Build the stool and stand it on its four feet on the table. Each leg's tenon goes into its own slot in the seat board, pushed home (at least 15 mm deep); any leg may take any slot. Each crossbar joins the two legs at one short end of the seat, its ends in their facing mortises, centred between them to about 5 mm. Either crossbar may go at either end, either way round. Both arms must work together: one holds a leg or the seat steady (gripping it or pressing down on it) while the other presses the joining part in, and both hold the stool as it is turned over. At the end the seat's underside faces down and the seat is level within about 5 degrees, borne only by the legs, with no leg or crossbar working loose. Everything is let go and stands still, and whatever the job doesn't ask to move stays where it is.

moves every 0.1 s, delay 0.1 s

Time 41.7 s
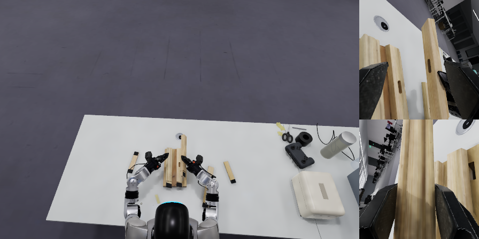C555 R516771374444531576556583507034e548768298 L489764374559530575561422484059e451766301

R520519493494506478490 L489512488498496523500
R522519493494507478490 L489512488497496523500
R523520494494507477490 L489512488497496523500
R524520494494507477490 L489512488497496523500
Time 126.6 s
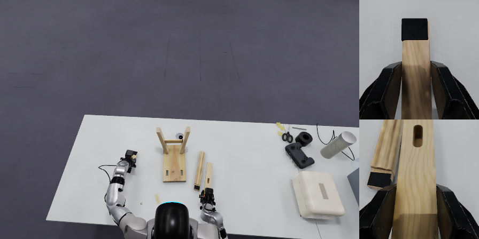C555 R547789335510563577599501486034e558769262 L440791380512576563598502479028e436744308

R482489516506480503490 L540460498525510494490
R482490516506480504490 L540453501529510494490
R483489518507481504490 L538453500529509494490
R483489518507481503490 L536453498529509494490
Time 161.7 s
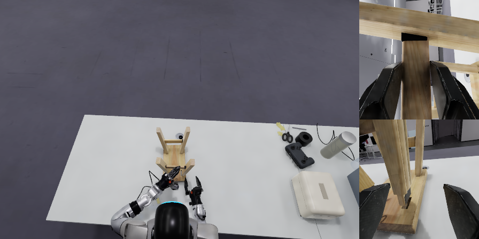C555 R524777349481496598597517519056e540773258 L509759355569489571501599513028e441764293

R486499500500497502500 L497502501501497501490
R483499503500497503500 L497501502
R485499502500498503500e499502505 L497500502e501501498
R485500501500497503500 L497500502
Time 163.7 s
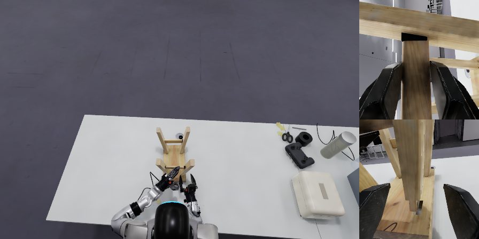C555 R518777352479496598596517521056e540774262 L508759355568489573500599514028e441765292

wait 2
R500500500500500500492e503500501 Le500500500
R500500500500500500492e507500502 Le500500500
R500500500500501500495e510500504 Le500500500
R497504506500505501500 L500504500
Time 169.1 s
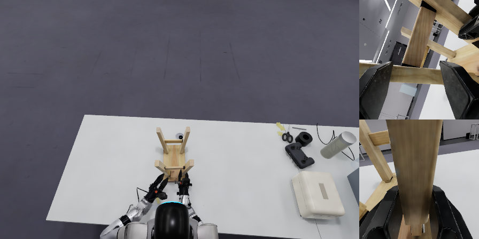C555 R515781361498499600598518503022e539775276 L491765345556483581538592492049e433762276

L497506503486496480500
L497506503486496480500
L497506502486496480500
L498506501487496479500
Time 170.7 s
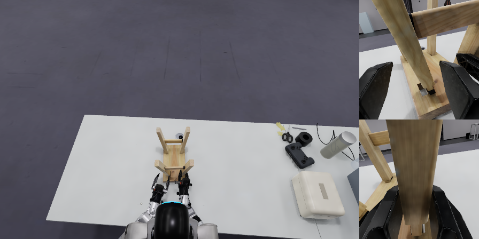C555 R515781361498499600598518503022e539775276 L488772349526499597596508474049e447772268

L501508500487497479500
L501508499487497479500
L501508499486497479500
L503505499491499485500
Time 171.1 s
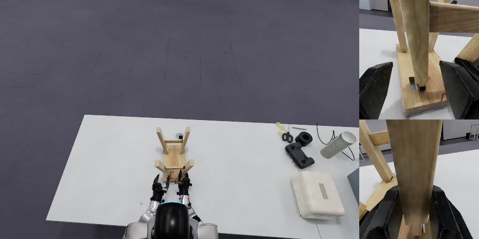C555 R515781361498499600598518503022e539775276 L488774350522508597596482480049e451773267

L503503498495500492500
L503502497498501497500
L504501497
L504501497
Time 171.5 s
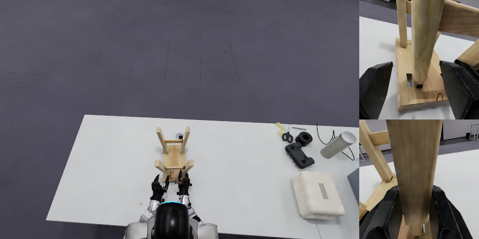C555 R515781361498499600598518503022e539775276 L487775350521511597595473483049e452773266

L504501497
L504501498
L503500499
L502500499
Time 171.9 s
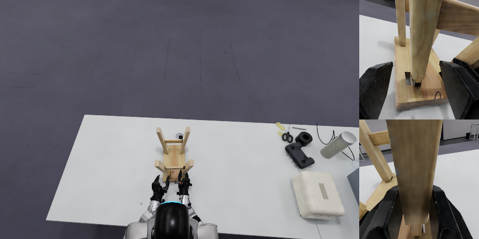C555 R515781361498499600598518503022e539775276 L488775349522512597594472482049e452773266

hold
hold
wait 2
L504500508499497501496
L507500514498494502500
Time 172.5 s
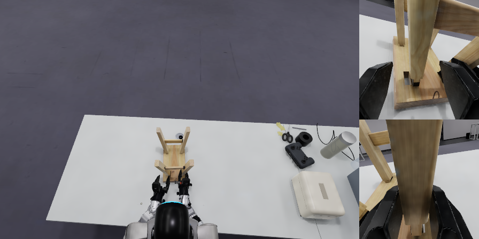C555 R515781361498499600598518503022e539775276 L489775350521511597594470483049e453774267

Re500500500 L506503512497495502500e510505516
L501506506498497504500
L501505507498497503500
L502504511498496502500
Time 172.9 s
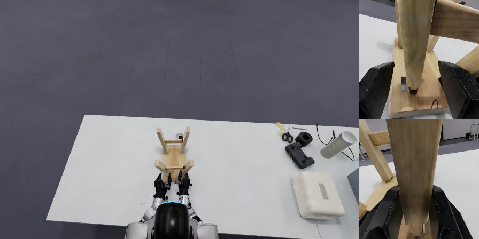C555 R515781361498499600598518503022e539775276 L490775353517513598595471488046e456775271

L503503513498495502500
L501504509498496503500
L499504508499497503500
Re500500500 L498503505499498503500e499500507
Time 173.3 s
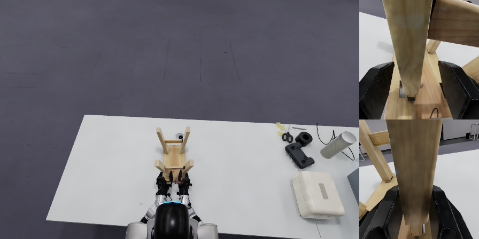C555 R515781361498499600598518503022e539775276 L492775356513515598596471492046e459776274

L499502506499497502500
L500502507499497501500
L501503509499497501500
L500502509499497502500
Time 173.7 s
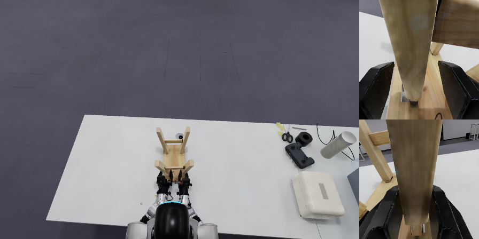C555 R515781361498499600598518503022e539775276 L491776358509516598596473495046e460776276

L499502506499498502460
L499502503499499501460
L499501502500499501468
L501499502501500500480
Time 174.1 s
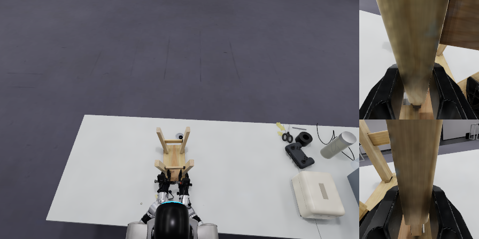C555 R515781361498499600598518502022e539775276 L491776360506517598596474498021e461776278

L501500502500500501480
L501499501500500501480
hold
hold
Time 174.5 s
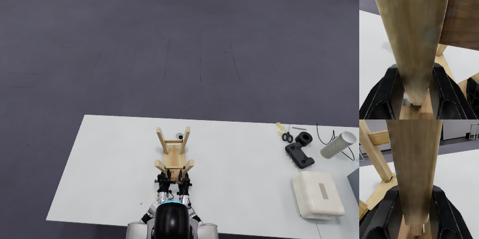C555 R515781361498499600598518502022e539775276 L491776360506517598596474499021e461776278

hold
hold
hold
hold
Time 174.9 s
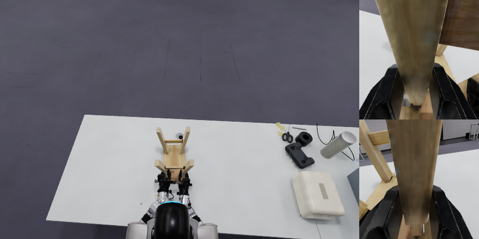C555 R515781361498499600598518502022e539775276 L491776360506517598597474499021e461776279

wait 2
R501498502497500499490 L499498502498499503490
R502497504495501497490 L497496504496498506490
R503496506493501495490 L496495505494498508490
R502496506493501495490 L495496505493498508490
R502498504495500496490 L496498503495499506490
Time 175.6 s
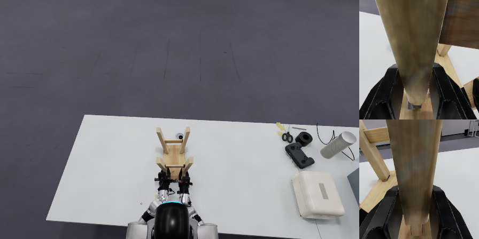C555 R515780363499505600599515500022e540775277 L490775361502522598598482502021e462776281

R501498504495500496490 L496499503495498506490
R502497505494500496490 L496497504495498506490
R502497504495501496490 L497497504496498505490
R501499502497501498490 L498499501497499503490
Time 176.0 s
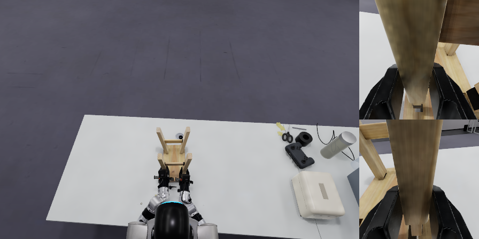C555 R516780364500511599599510499022e540775278 L488774363498527596599489506021e463775285

hold
hold
L501498501
L501498501
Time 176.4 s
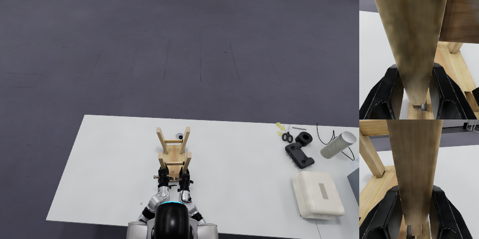C555 R516780364500513599600509499022e540775279 L487774363496529595600493507021e463775286

L501499501
hold
hold
R500501500498500501490 L501501500499500499490
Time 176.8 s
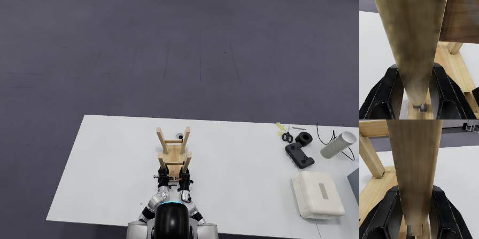C555 R516780364501512599600509498022e540775279 L487774363496529596599492507021e464775286

R500503500496500501490 L502503499497500499490
R499505500496500501490 L502505498496500499490
R499506499496500502490 L502506498496500499490
R499507499498500502490 L502507499497500499490
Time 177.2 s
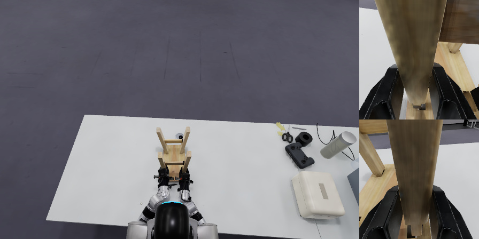C555 R516781364500516599600509498022e540775279 L487774363496532595599491508021e464775286

R499509500 L502509499
R499510500499500502490 L502510500499500499490
R499510499 L502510500499501498490
R499508499499500503490 L502510499499501498490
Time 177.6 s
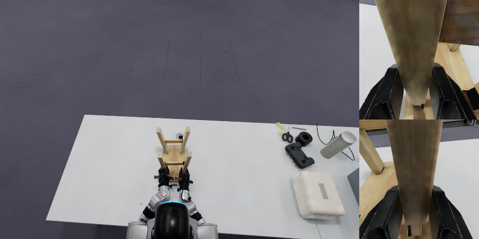C555 R516782364500516599599511498022e540775279 L488776363497533594599488508021e465775286

R498508499499500503490 L501510498498500498490
R499509498498500503490 L501510498
R499509498498500503490 L501510498497500499490
R498509498497500503490 L501510498498501498490
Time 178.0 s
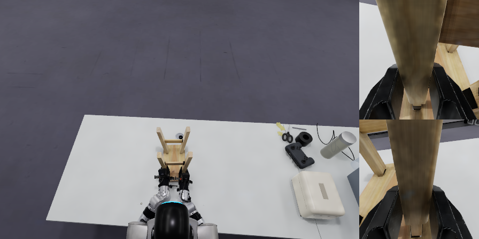C555 R515783365500516599599515498022e539775279 L489777363497532595599485508021e465775285

R499508498498500502490 L501508498498501497490
R499507499 L501507500
R499507499 L500507500498500499490
R500507500498500499490 L501506501498500500490
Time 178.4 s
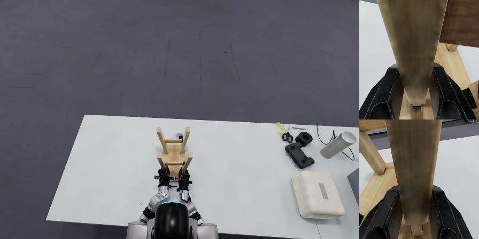C555 R515783365500515599599516498022e539775279 L489778364498532595598484507021e464775285

R500507501 L501506501498501501490
R501507501498499498490 L501506502498501502490
R501507501498499497490 L500506502498501503490
R501507500499499497490 L500506500500500502490
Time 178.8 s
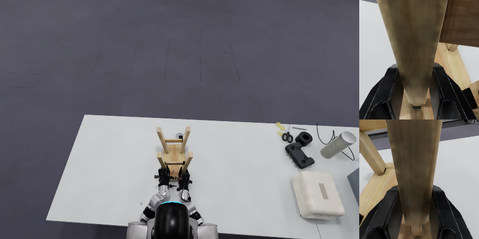C555 R515783366500515599599516498022e538775280 L489778365498532595599485507021e464775285

R501508500500500498490 L500506497501500502490
R500508499502500498490 L499506495503500501490
R500508499502500499490 L500506493504500501490
R500508499503500499490 L500506492505500500490
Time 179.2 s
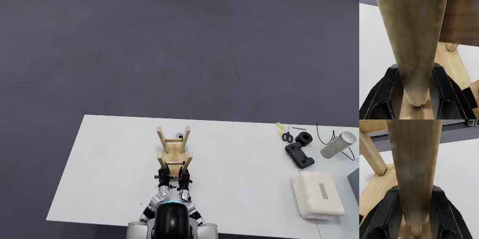C555 R515783366500512599599516499022e539775280 L489778364498529596599484507021e464775285

R501508498504500500490 L501506491505501500490
R501508496506500500490 L501507490505501501490
R501508496504500499490e498500497 L501507492e495501492
R501508496504500499490 L502507492503501501490
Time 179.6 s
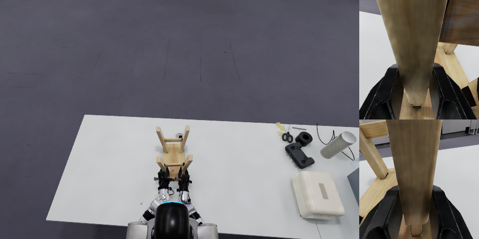C555 R515783365498503600599517501022e538775280 L488777363498519598599484505021e462776281

R501508496504500499490 L501508493502501501490
R501508495504500499490 L502508493503501501490
R501507495 L502507494
R501507496 L502507495
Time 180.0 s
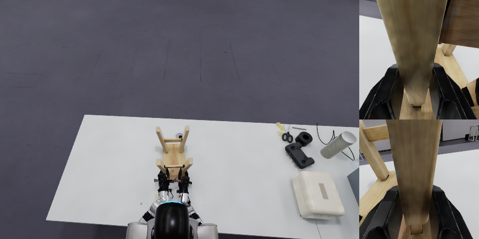C555 R515784365498497600599517502022e537775279 L488778362498515599598483505021e461776280

R501506497 L502507496
R502506497 L501507497
R502506497 L501507497
R502506498 L501507497
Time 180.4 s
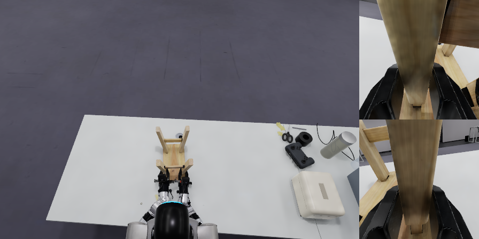C555 R515784364498497600599517502022e537775279 L488778361498514599598483504021e461776279

R501506498 L501506497
R501506499 L501506498
R501505499 L501505498
R501505499 L500505498
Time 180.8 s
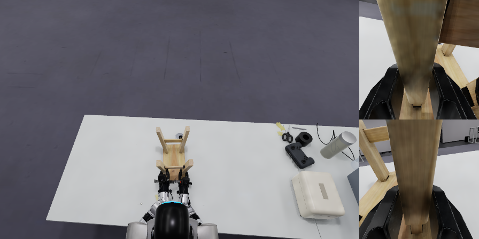C555 R515784364499496600599517502022e537775279 L489778361499514599598483504021e461776279

R501504499 L500505499
R500503500 L500504499
R500503500 L500504499
R501503500 L500503499
R501503500 L500503499
R500503500 L500503499
R500502500 L500503499
R501502500 L500503499
R501502500 L500503499
R500502500 L500503499
L500502499
L500502499
L500502499
L500502499
L500502499
Re500500499 L500502499e497500501
R505501507499499500490 L505502506500498500490
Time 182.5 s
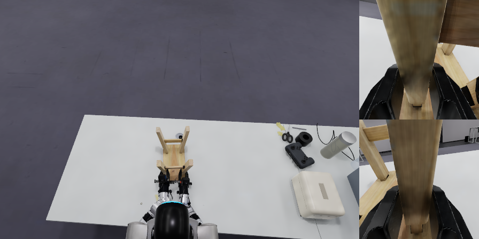C555 R515784364498497600599517502022e537775279 L489779361499514599599484503021e461776279

R505501507e503499505 L504502506e502499510
R508501513499498500490 L509501511
R511497516501498500490 L510498513501498501490
R509495514e505498511 L508497511e508498514
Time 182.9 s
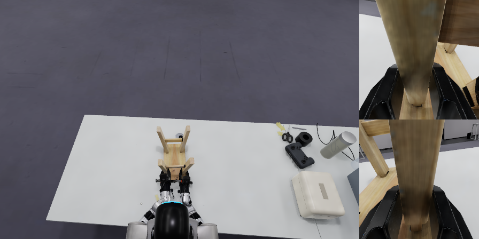C555 R516786367496500600599516504022e538775281 L491780364496516599599484506021e463775282

R509494514502498501490 L508496511
R506493509 L504495507
R503492506503500501490 L502495504
R502491503503501501527 L499494501502499499528
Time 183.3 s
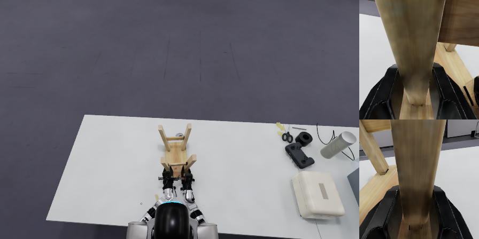C555 R518787369493501600598516506022e540775283 L493781366495517599599485507021e465775285

R502491503504501500527 L499494502502499499528
R501488503505500501521 L498493502502498498522
R500482503507500502500 L495491504503497498500
R500481504507500502500 L495491504503497498500
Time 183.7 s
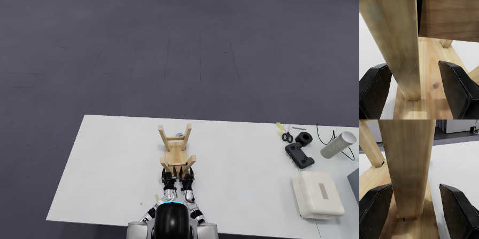C555 R519790369494504600599515505048e540775283 L495782365498518598599486505047e465775285

R500483503506500502500 L495492504503498499500
R500489502504500501500 L497494503
R499494501 L499495501
R499498501 L499497501
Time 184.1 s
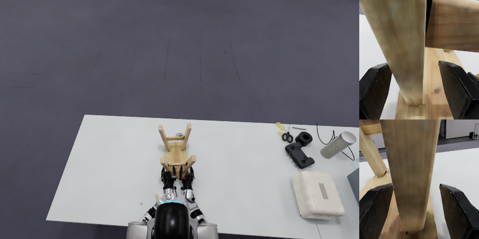C555 R519786370495499600599516505048e541775282 L494780366496516599599485506047e464775285

R500499488501495500500 L501496487501504499500
R500501474502490500500 L502495474502508499500
R498500478501491501500e513501480 L503496477501508499500e483501485
R495498479501490501500 L507493477502510499500
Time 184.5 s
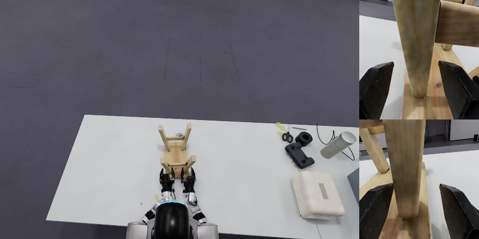C555 R520786365489498599598514511048e543775279 L493779361500514599599485503047e461775282

R496498487500494501500e508499489 L506497485500507499500e486498494
R499502491499497501500e505499492 L504500489499504498500e489498499
R497501486499495501500 L505498484499506498500
R497505486493491497491 L509486482497510501493
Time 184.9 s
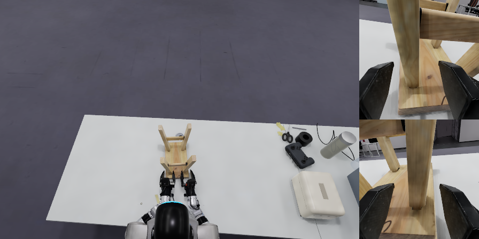C555 R519785361481496598597514519048e547775275 L494777356507513599599484495047e456775281

R494504490489489494491 L514474483495514505493
R492504498485490492485 L519467490493515508487
R491505500483491491490 L517467493492514510490
R494505500486493493494 L513476495492511508494
